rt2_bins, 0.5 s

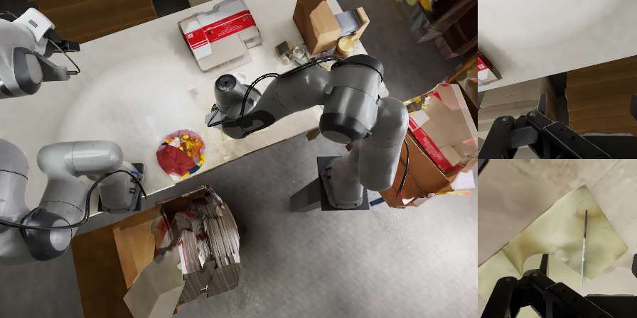R 234 10 51, 0 0 -100, 42 91 0, 87. L 350 537 418, 50 1 -86, -2 100 -1, 88. Camera -247 -8 1247, 25 -2 -97, -2 -100 1

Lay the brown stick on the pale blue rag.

0 128 128 118 128 128 128 182 128 128 128 128 128 128 0
